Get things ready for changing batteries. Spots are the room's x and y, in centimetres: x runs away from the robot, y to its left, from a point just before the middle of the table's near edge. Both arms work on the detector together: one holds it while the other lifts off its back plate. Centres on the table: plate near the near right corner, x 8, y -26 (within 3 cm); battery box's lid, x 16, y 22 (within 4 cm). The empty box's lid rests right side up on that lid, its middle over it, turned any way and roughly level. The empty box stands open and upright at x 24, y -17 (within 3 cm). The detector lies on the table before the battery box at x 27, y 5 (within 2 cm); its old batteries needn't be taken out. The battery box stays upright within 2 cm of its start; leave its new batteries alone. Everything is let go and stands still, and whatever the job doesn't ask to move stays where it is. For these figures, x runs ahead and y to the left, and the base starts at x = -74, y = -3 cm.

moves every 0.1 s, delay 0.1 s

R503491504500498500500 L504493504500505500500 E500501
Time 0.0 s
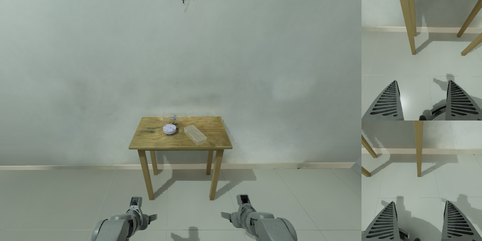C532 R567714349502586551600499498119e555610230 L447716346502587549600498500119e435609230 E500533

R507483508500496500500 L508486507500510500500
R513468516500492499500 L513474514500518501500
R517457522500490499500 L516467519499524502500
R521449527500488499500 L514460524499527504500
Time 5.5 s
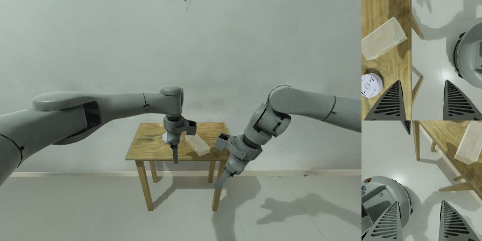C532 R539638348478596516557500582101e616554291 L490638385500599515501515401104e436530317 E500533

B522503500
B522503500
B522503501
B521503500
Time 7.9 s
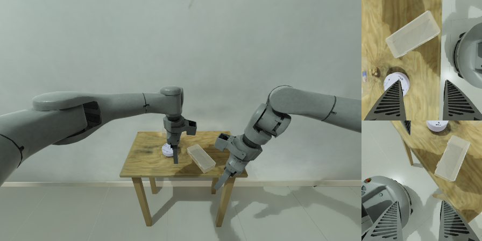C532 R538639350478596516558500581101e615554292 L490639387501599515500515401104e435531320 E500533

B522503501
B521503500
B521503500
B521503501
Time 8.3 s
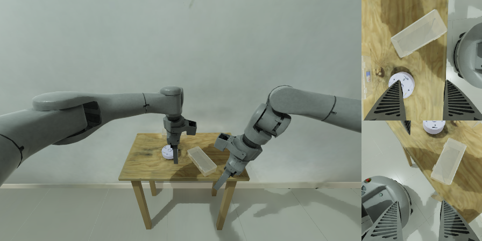C532 R538634352478596516558500581101e614550295 L489635390501599515500515401104e434526323 E500533

B521503501
B521503500
B521503500
B521503500
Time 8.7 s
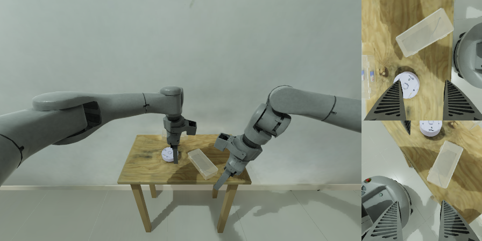C532 R541638350478596516557500582101e618553293 L492638387500599515500515401104e438530320 E500533

B522503500
B522503500
B522503500
B522503501
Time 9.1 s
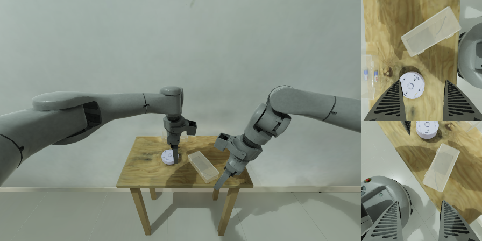C533 R541637351478596516558500582101e617552294 L492637389500599515500515401104e437529321 E500533

B521503501
B521503500
B521503500
B521503500
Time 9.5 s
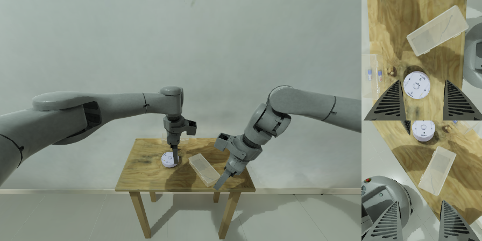C532 R542637349478596516558500581101e618553292 L493637387501599515500515401104e438529320 E500533

B521504500
B521504500
B522503501
B522503501
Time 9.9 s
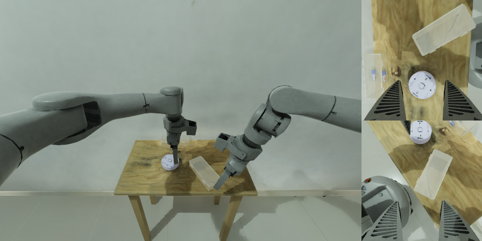C533 R541643349478596516558500582101e618558292 L492643387501599515500515401104e438535320 E500533

B522503500
B522503500
B521503500
B521503500
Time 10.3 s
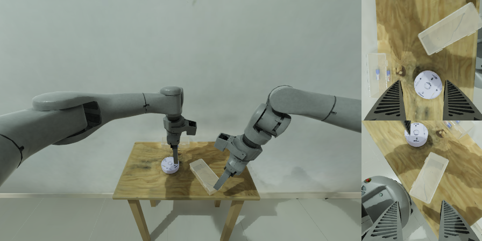C533 R542638350478596516558500582101e619554293 L493638387500599515500515401104e438530320 E500533

B521503500
B521503500
B521503501
B521503501
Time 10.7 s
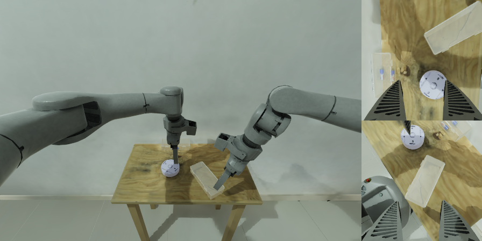C533 R542638350478596516558500581101e619553293 L493638388501599515500515401104e439530321 E500533

B521503500
B522503500
B522503500
B522503500
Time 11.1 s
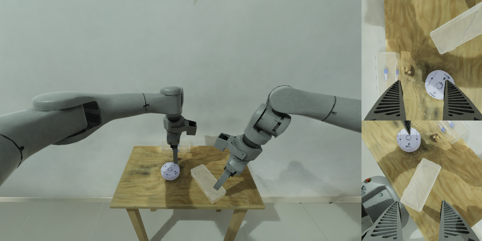C532 R542640348478596516558500582101e618555290 L493640385501599515500515401104e438532318 E500533

B522503501
B521503501
B521503500
B521503500
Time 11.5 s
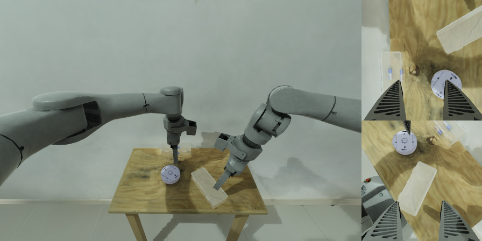C532 R539642352478596516557500582101e616557295 L490642389500599515501515401104e436534321 E500533

B521503500
B521503500
B521503500
B521503500
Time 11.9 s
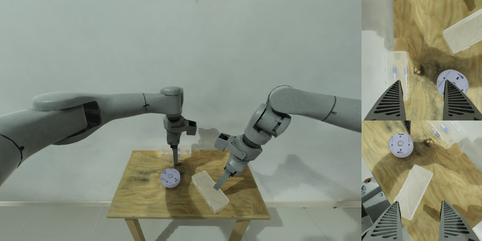C533 R539639348478596516558500581101e615554290 L490639385501599515500515401104e435531318 E500533

B522503500
B522503501
B522503501
B522503500
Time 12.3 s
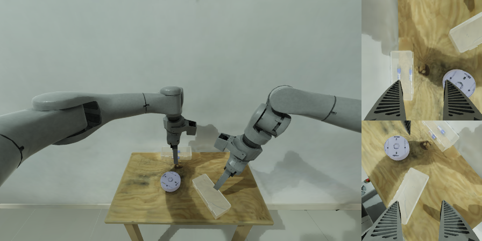C533 R540640349479596516558500581101e616556291 L491640387501599515499515401104e436532320 E500533

B521503500
B521503500
B516503500
B511503500
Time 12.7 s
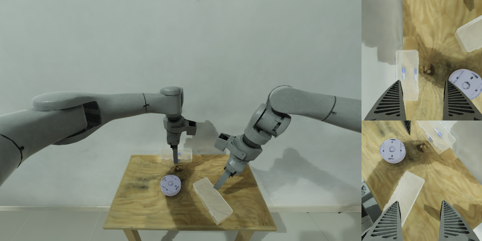C533 R539638350478596516558500582101e615554292 L490639387501599515500515401104e435530319 E500533

B507502500
hold
hold
hold
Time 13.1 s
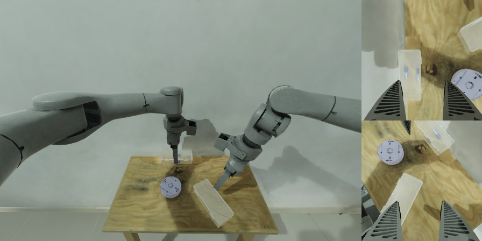C532 R539638347479596516558500581101e615554289 L490639385501599515499515401104e435530318 E500533

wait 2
L500506503500501500495
L500512506500501500495
L499516507499500501494
Re503486502 L498517507499500501494e512499502
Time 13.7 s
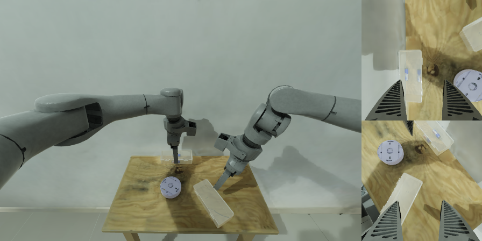C532 R539638347479596516558500581101e615553290 L490642387501599515499515401097e437531319 E500533

Re504483502 L499517507500500500494e510499501
R498491508 L500512510501500500494
L500514508
R500503497 L500517507
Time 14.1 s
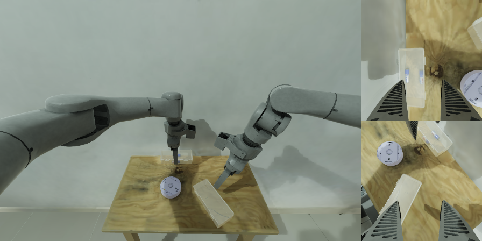C532 R539638348478596517559499581101e616550290 L490647390500599515499515401089e441532319 E500533

R501503497e503483502 L499517506
Re503480502 L499516506
R498490510 L499512504
L499508502
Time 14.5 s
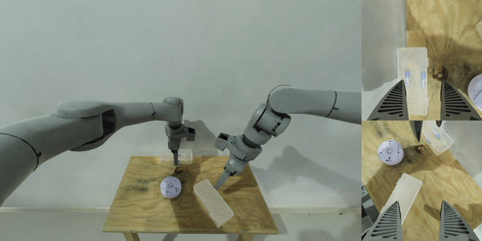C532 R539638348478596517558499581101e617546290 L490654392500599515499515401088e444536319 E500533

R502503497 L499507501e504498500
R502503498e502486501 L498507501e504498500
Re502484502 L500503503
R498494506 L500505501
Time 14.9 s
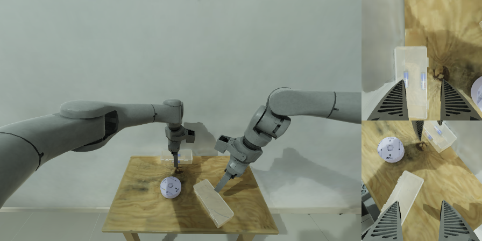C532 R539639347479597515559500581101e617545290 L490656392500599515498515401088e446536319 E500533

L500505499
R500502498 L500504498
R500503498 L500504495
R500502499 L500504492
